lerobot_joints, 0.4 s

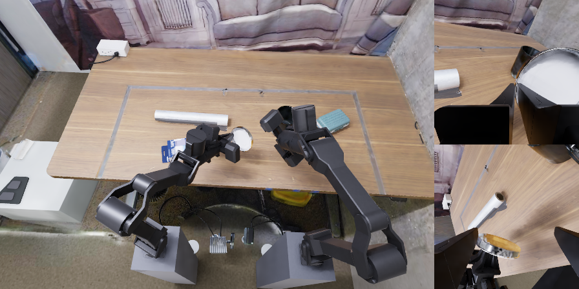R joints 18 71 59 -33 -12 64, 326 -108 192, 59 41 -69, -41 -59 -70, 86. L joints -27 86 33 36 15 -16, 354 20 139, 71 -65 -28, -56 -76 33, 2. Camera -134 34 903, 51 3 -86, 5 -100 -1
{"right_j1.pos": 17.8, "right_j2.pos": 71.1, "right_j3.pos": 58.6, "right_j4.pos": -32.5, "right_j5.pos": -11.9, "right_j6.pos": 63.5, "right_grip.pos": 100, "left_j1.pos": -27.3, "left_j2.pos": 85.7, "left_j3.pos": 32.6, "left_j4.pos": 36.2, "left_j5.pos": 14.5, "left_j6.pos": -15.5, "left_grip.pos": 3}

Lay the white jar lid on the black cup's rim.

{"right_j1.pos": 17.8, "right_j2.pos": 71.7, "right_j3.pos": 60.4, "right_j4.pos": -34.0, "right_j5.pos": -14.8, "right_j6.pos": 68.0, "right_grip.pos": 100, "left_j1.pos": -27.9, "left_j2.pos": 90.8, "left_j3.pos": 32.2, "left_j4.pos": 47.6, "left_j5.pos": 16.1, "left_j6.pos": -15.6, "left_grip.pos": 0}
